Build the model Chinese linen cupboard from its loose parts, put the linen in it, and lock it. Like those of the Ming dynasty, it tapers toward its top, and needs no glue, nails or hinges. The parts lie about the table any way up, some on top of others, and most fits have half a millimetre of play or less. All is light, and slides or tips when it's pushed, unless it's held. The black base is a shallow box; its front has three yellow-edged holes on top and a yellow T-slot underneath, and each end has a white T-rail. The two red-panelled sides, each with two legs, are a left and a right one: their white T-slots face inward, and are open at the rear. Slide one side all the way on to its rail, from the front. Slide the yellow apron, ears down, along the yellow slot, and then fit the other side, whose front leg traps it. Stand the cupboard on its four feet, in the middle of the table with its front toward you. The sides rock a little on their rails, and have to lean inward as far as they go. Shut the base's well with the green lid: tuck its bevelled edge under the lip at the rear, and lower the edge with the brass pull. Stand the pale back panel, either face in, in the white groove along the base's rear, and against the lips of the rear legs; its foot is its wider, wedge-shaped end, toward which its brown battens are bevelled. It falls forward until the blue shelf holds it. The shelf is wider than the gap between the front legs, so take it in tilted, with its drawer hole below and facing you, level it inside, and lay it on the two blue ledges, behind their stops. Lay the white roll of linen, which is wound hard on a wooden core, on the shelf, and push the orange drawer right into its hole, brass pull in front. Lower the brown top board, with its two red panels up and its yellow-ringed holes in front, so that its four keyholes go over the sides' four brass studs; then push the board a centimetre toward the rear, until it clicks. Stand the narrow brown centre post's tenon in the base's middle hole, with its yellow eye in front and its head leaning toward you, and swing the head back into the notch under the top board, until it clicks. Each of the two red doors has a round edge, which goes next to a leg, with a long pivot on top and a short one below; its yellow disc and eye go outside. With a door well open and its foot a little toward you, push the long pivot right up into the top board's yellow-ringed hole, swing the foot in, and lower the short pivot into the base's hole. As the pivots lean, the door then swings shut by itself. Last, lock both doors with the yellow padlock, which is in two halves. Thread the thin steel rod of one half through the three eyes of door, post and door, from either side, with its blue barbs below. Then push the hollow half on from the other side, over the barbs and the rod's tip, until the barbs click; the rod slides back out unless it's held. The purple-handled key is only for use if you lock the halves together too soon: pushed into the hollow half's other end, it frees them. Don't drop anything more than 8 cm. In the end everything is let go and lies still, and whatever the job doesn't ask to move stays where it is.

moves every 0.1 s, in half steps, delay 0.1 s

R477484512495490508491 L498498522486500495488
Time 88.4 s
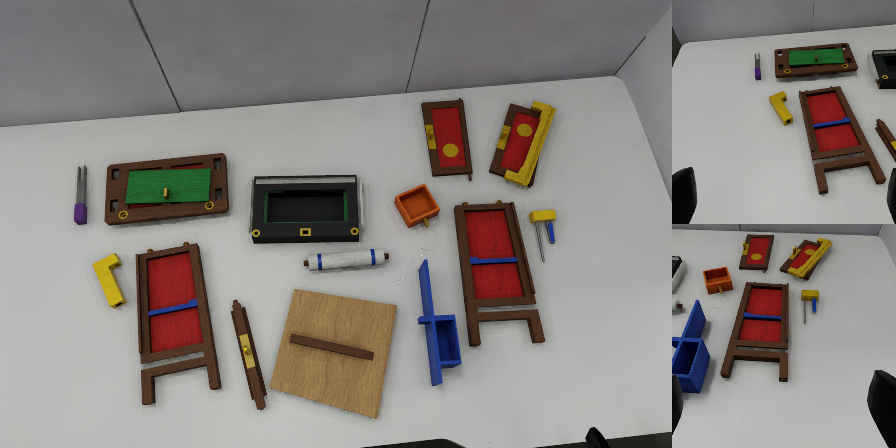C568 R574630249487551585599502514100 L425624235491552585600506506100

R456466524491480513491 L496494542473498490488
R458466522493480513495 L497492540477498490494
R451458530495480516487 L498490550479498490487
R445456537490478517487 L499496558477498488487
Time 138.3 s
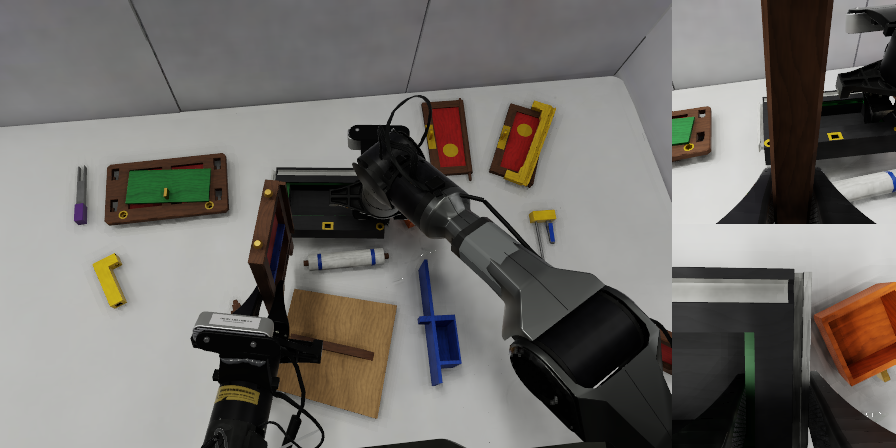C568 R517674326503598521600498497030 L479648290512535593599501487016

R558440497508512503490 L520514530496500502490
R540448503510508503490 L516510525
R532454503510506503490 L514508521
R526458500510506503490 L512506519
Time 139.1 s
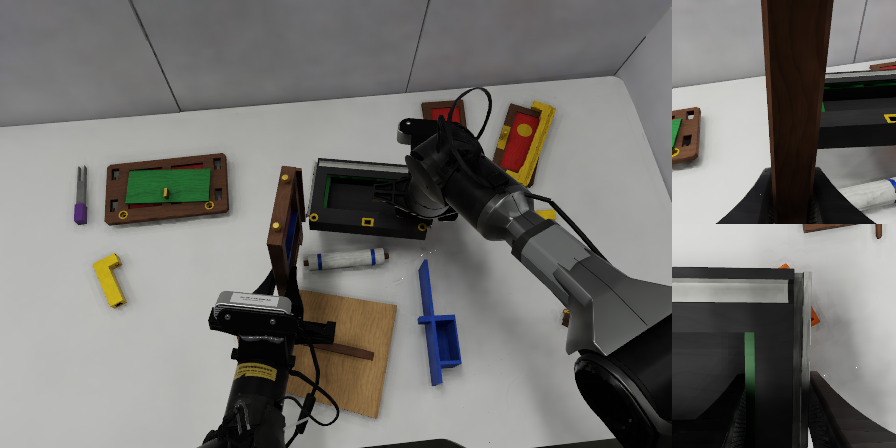C568 R530666323505598521599497489030 L483651296511537592599502488016

R506470504508502503490 L509498515
R499472506508500503490 L511496517500502498490
R497474510508500503490 L513494517502500498490
R497476510508500503490 L511494515
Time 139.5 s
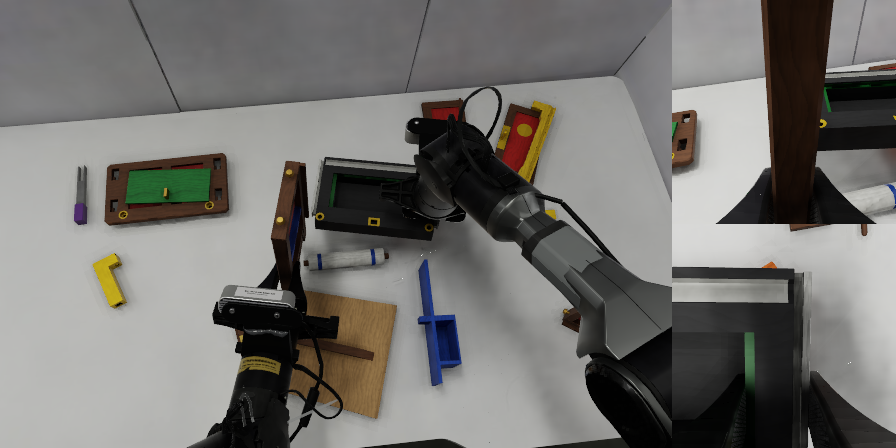C568 R532665322506598521599497487030 L484651297511536592599502488016

R497476510508500503490 L507496511
R497476510508500503490 L503496508
R497478508508500503490 L501496506
R497484508506500503490 L501496506
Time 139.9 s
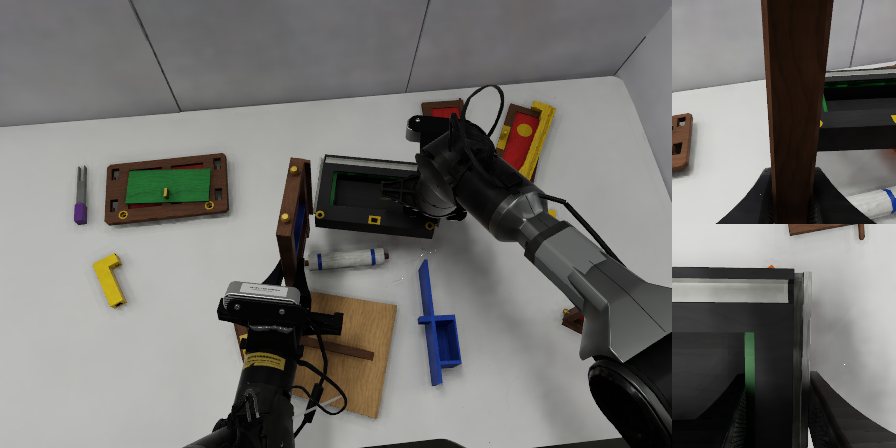C568 R533663323505597522599498487030 L485651298511536593599502487016

R497492506 L499496506
L500496504
hold
hold
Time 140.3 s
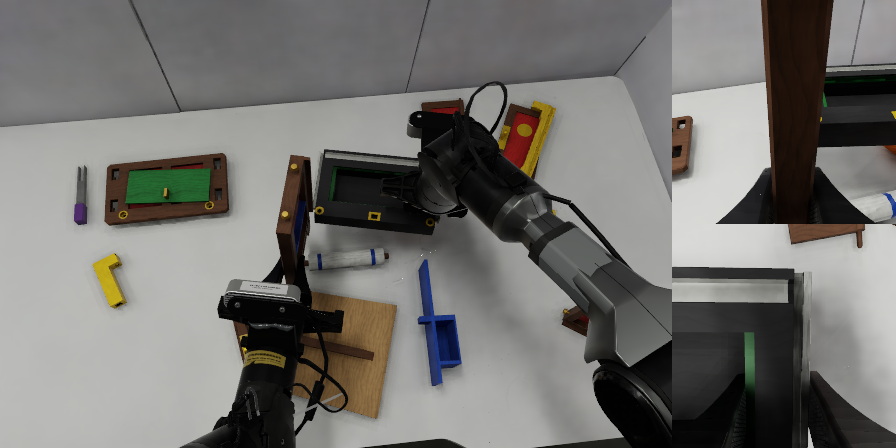C568 R532662323505597524599499487030 L485650299511535593599501487016

hold
hold
hold
hold
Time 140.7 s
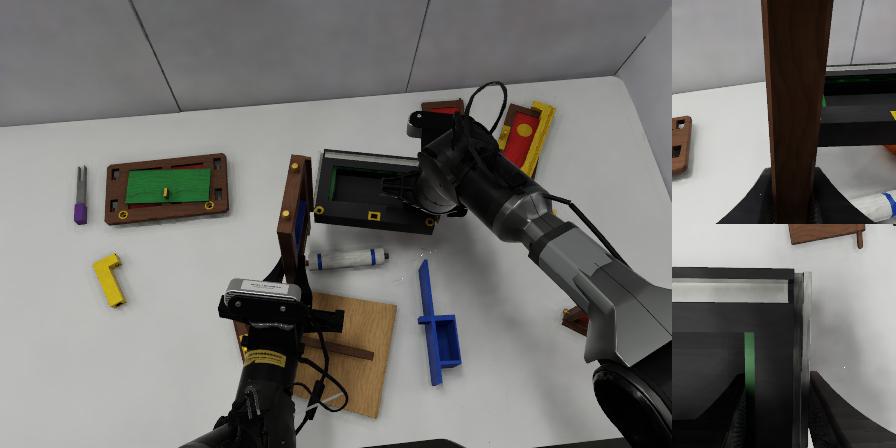C568 R532662324504597524599499487030 L485651299511536593599501487016

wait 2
L506500501500500498490
L512502499
L512502499
L514506497
L516508499498502498490
L514506505500502500490
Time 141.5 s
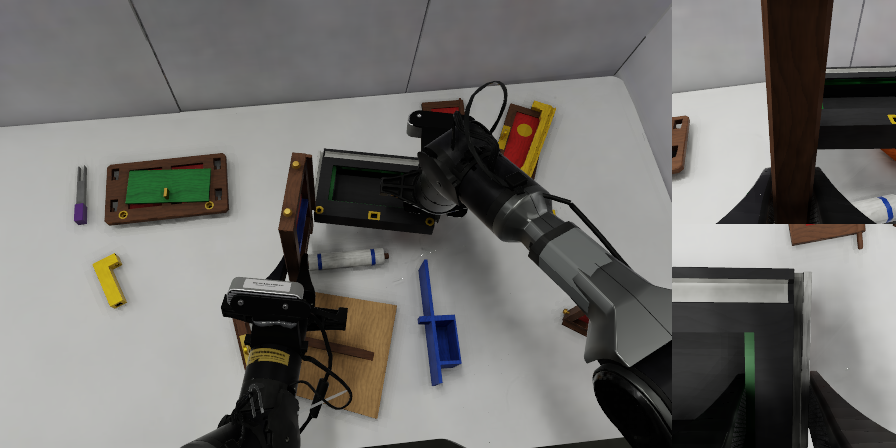C568 R532662324504597524599499487030 L486650300511536593599500488016

L509504509
L507504507
L506504504
L504506500
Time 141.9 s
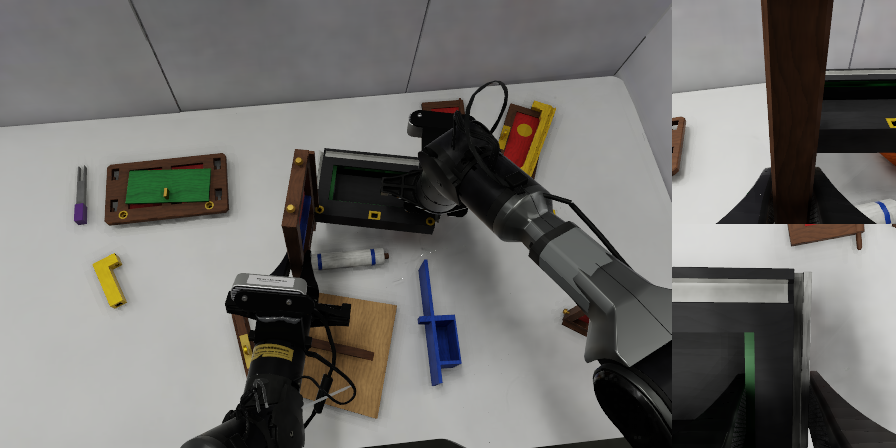C568 R532662324504597524599499487030 L487650301511535593599499489016

L504506500
L504504500
L504504498
L504504498
L504502498
L504502498
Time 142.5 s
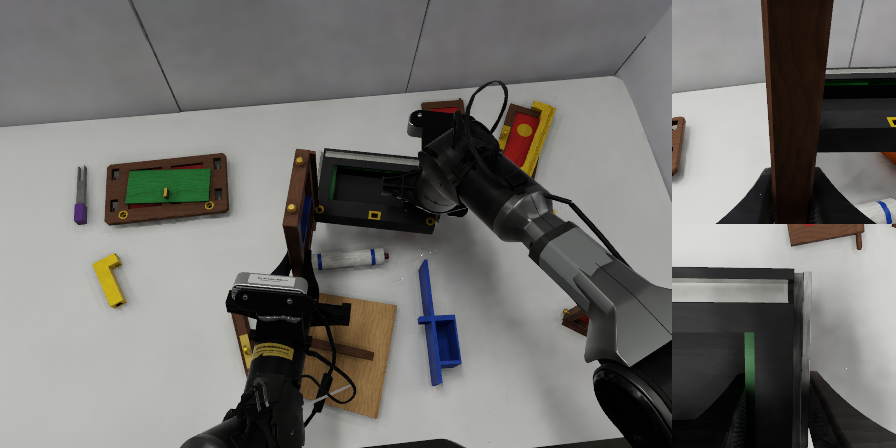C568 R532662324504597524599499487030 L487651301511536593599500488016

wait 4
L506500497
L512498495500502502490
L508496499
L504496504
L501496506500500498490
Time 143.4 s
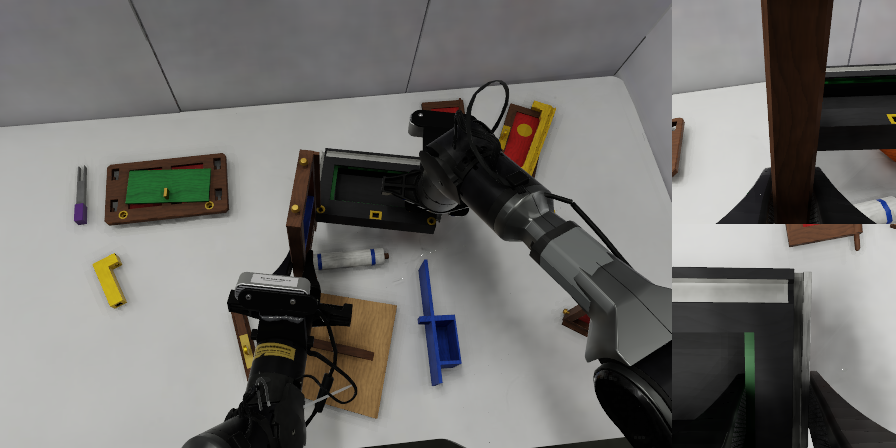C568 R533662324505597524599498487030 L488651301511536593599501488016

L501496508
L501496508
L501496510
L501496510
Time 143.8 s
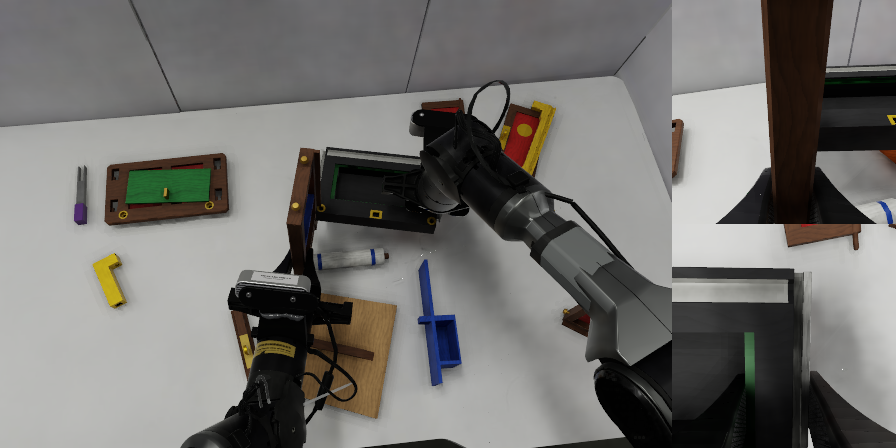C568 R533662324505597524599499486030 L488651301511536593599501487016

L501496512
L499498510
L499498508
L497498506
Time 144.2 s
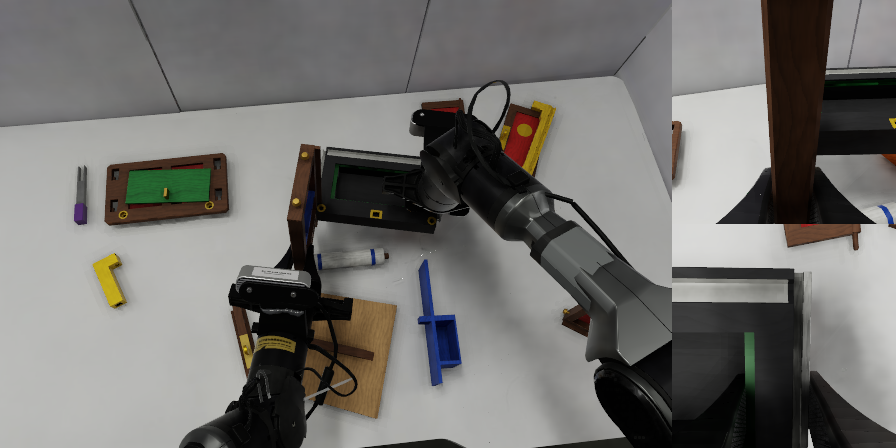C568 R533662324505597524599499486030 L488651303512536593599501487016

L498496504
L498496504
L498496504
L498496504
L498498504
